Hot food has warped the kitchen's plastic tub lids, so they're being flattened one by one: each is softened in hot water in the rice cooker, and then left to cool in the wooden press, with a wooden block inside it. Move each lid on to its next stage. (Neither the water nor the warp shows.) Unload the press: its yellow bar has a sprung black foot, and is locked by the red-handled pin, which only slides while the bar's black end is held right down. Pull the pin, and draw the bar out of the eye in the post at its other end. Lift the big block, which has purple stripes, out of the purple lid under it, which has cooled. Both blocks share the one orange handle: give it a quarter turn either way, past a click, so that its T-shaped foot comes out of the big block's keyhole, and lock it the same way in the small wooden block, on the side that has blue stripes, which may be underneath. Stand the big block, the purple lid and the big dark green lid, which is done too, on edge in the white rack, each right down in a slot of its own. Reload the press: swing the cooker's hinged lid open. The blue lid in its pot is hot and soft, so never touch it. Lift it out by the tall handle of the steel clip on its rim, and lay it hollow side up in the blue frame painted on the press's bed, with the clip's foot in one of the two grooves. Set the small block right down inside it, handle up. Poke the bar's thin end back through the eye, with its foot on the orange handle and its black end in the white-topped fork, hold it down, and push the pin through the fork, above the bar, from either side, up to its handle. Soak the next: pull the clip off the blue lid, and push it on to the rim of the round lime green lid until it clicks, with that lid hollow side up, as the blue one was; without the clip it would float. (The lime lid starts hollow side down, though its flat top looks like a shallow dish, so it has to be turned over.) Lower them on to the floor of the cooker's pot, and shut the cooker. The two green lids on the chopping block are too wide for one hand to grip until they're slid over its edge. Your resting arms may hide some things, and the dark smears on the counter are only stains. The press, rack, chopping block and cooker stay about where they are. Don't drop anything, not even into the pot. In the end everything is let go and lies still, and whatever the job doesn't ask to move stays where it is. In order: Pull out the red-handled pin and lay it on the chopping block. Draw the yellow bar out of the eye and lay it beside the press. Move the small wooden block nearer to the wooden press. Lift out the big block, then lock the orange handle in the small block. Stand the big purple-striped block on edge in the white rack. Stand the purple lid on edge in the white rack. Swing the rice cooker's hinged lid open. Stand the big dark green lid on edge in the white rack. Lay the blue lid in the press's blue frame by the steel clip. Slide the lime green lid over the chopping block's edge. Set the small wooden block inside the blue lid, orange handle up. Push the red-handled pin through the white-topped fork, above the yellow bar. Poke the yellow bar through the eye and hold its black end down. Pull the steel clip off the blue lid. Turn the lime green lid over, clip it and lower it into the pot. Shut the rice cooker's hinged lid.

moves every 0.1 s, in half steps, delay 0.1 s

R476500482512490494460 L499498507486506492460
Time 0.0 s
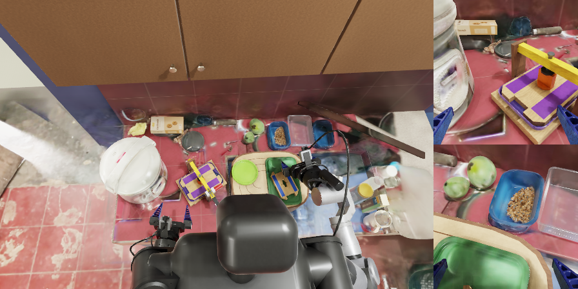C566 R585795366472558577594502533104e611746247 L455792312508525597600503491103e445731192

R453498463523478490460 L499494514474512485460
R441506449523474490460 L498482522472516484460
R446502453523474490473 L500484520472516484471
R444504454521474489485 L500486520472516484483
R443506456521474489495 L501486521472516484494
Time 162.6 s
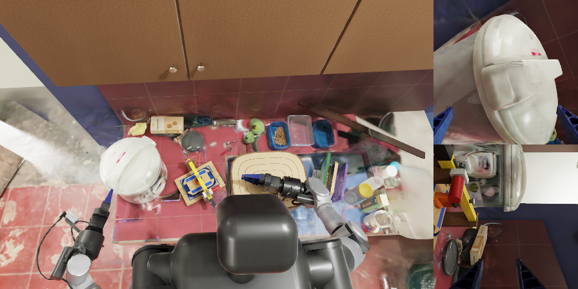C566 R525783338401500515500400500034e607746271 L393769314500534594548417530103e436739202

L498502493
L498502496
hold
hold
hold
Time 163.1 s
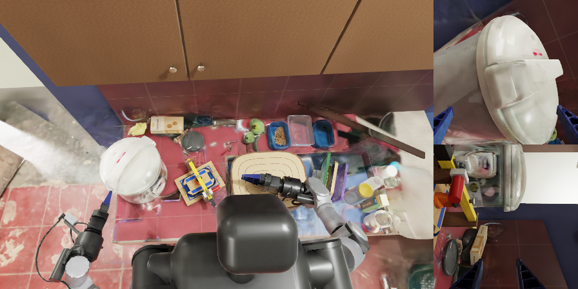C566 R525783338401500515500400500034e607746271 L393769313500534594547417530103e436738201

hold
hold
hold
hold
hold
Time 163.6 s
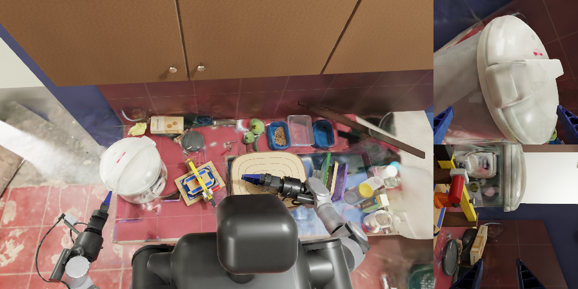C566 R525783338401500515500400500034e607746271 L392769313500535594547417530103e436738201

hold
hold
hold
hold
hold
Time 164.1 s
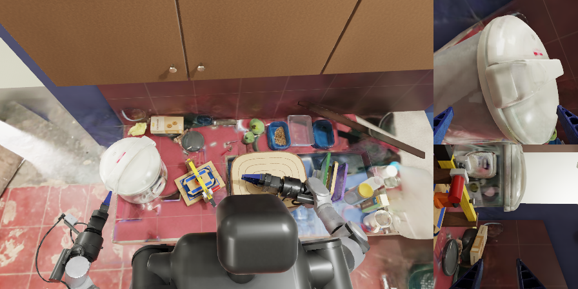C566 R525783338401500515500400500034e607746271 L392769313500535594547417530103e436738201

done
